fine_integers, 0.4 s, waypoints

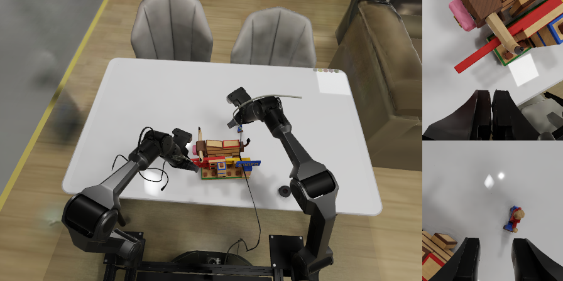R 460 -56 193, 43 27 -86, 64 -77 8, 26. L 275 130 139, 15 -25 -96, -49 -86 15, 0. Camera -101 13 960, 51 4 -86, 7 -100 0
45965,-5610,19258,-27510,-10226,-7793,2623,27492,12971,13909,28288,-7207,3130,0

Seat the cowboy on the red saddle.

48522,-7900,13739,-27636,-5449,-11124,2592,27490,12971,13907,28292,-7205,3112,0
